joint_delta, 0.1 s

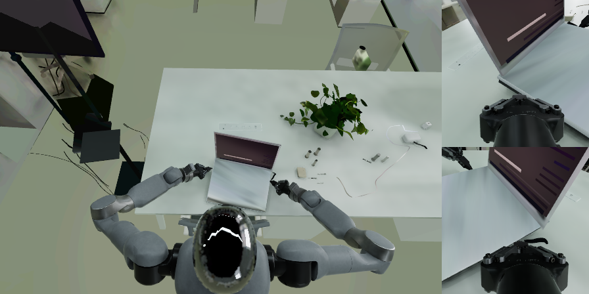R joints -42 21 -34 92 42 0 -13, 488 -278 38, 61 50 -61, 73 -66 18, 0. L joints 22 -41 49 -85 -42 10 13, 560 64 45, 48 -64 -60, -86 -47 -18, 0. Camera -95 12 1377, 52 0 -86, 2 -100 1

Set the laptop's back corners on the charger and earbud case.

R512497507474500550439501 L513475494450488529445500
